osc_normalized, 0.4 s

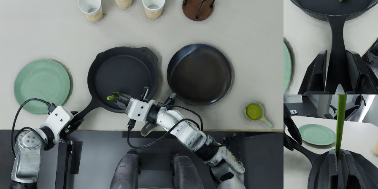R 293 105 132, 41 90 -11, 90 -38 23, 6. L 248 219 65, 50 -52 -70, -72 -69 0, 25. Camera 149 8 865, 20 3 -98, 0 -100 -3

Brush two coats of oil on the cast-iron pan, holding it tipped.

[0.009, 0.253, 0.029, 0.068, 0.030, -0.045, 1.00, 0.000, 0.000, 0.000, 0.000, 0.000, 0.000, 1.00]
